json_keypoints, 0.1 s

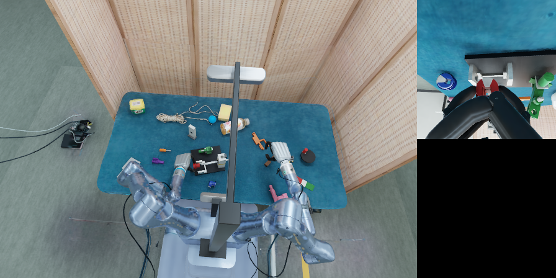R 396 -243 179, 16 74 -66, 93 12 36, 23, tips -30 99 109, -51 118 133, -52 87 95, -55 85 65, -70 83 53. L 330 130 59, 7 -73 -68, 99 12 -3, 30, tips 21 99 116, 44 120 138, 38 76 82, 48 74 63, 62 70 51. Camera -155 32 1297, 47 2 -88, 8 -100 2
{"right": {"points": [376.8, -331.1, 258.2, 375.8, -245.4, 171.5, 415.5, -240.2, 186.8], "thumb": [-29.6, 99.5, 108.7], "index": [-51.0, 117.6, 132.9], "middle": [-52.5, 86.9, 95.0], "ring": [-55.1, 84.7, 64.8], "little": [-70.4, 82.8, 53.1]}, "left": {"points": [321.4, 218.2, 139.9, 354.3, 133.3, 57.8, 304.7, 127.3, 59.3], "thumb": [21.3, 99.5, 115.9], "index": [44.5, 120.0, 138.3], "middle": [38.2, 76.0, 82.3], "ring": [48.3, 74.5, 63.3], "little": [62.3, 70.0, 51.2]}}

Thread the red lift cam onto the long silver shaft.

{"right": {"points": [376.7, -331.1, 258.2, 373.8, -245.6, 170.8, 417.5, -239.9, 187.7], "thumb": [-29.5, 99.6, 108.5], "index": [-50.9, 117.3, 132.8]}, "left": {"points": [321.7, 212.1, 141.4, 340.3, 126.3, 59.0, 320.4, 123.8, 59.6], "thumb": [21.3, 99.4, 116.0], "index": [44.5, 119.9, 138.2], "little": [62.3, 70.0, 51.1]}}
